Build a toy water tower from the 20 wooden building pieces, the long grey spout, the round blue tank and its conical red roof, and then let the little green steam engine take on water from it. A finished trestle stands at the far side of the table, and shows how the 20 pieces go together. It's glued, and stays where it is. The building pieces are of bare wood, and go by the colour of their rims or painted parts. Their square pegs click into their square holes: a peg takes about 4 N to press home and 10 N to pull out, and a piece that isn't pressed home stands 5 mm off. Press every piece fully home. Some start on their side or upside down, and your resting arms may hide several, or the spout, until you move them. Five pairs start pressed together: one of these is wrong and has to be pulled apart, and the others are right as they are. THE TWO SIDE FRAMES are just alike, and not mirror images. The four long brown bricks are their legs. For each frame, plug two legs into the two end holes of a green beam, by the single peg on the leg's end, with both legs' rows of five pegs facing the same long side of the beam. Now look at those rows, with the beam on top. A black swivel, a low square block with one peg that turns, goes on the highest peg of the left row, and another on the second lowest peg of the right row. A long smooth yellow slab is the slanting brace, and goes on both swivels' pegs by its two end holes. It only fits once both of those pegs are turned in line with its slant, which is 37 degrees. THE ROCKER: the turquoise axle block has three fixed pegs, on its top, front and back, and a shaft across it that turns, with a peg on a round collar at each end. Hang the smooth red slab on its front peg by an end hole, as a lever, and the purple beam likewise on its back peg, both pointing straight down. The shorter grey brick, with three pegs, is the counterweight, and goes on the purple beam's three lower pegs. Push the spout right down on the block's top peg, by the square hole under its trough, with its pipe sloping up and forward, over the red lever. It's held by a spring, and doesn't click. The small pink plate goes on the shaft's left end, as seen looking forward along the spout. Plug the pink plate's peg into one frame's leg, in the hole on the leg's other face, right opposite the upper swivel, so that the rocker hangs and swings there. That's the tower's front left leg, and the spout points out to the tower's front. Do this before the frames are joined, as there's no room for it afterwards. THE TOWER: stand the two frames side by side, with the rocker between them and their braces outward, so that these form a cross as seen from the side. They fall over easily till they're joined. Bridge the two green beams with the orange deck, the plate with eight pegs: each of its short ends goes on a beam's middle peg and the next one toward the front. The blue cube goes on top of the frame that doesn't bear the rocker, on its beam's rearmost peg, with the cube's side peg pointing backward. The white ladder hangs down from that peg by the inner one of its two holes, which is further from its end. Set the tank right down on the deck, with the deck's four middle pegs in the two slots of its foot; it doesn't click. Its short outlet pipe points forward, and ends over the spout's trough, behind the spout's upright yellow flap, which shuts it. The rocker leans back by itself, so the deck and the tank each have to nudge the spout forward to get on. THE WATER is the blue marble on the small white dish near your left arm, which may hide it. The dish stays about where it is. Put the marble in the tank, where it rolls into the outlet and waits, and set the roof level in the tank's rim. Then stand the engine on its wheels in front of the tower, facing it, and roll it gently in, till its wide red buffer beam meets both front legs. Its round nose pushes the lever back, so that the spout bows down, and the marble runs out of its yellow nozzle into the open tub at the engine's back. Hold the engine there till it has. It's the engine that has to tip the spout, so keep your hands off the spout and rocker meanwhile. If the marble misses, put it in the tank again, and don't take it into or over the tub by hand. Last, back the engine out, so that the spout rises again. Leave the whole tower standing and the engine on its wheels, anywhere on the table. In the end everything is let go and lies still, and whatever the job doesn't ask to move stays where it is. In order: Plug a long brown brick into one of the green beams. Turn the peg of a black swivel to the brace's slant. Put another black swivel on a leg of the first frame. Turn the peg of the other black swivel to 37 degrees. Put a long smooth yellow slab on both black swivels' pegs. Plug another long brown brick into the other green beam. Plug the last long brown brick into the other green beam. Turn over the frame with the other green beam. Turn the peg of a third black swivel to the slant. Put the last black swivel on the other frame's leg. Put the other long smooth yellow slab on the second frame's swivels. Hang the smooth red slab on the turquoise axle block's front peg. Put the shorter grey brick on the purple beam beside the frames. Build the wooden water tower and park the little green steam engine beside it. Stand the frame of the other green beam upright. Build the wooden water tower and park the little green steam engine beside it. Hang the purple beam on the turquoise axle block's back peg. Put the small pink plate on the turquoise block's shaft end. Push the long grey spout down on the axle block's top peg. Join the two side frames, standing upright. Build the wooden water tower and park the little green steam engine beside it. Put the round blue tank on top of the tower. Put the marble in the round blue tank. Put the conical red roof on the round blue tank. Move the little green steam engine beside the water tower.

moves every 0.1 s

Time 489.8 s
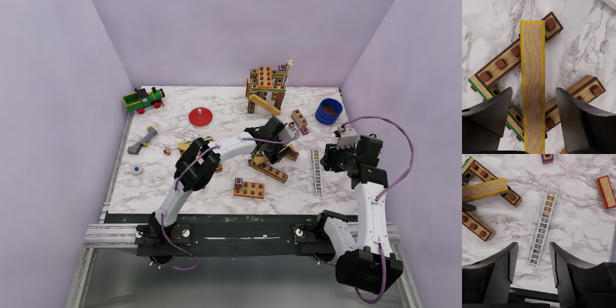C561 R599695356489566574599499517050 L557722375562574526539499408066

hold
R506497505495497496500 L497489499499499501500
R513494510491495492500 L495479498499499502500
R528490531485492490500 L484469491499497503500
R539490547481491489500 L475458486500496502500
R548500559479490489507 L456457472501494502500
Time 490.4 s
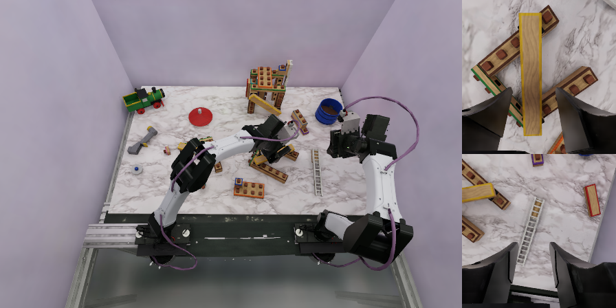C561 R608691369490577563597494523050 L552715372560576525540499408066

R550511563479488489507 L438467458500493505500
R549526555479487491509 L423487450497493508500
R549531552480486492500 L421499451497493510500
R548544545481487494507 L417511459496494511500
R545555539480487496500 L412518467496494511500
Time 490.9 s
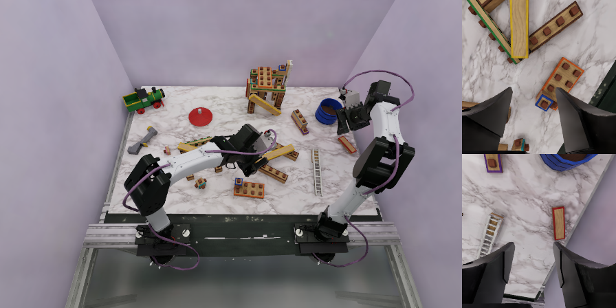C561 R629703397491590542592492537062 L524707353555579527543501410066

R538558527482489498505 L409520477496494511504
R532556520484490499500 L406521484496494510500
R523545509488492500500 L410522484495494509500
R517534504490494500500 L414525480494495508500
R509519499493496500500 L427526476493496507500
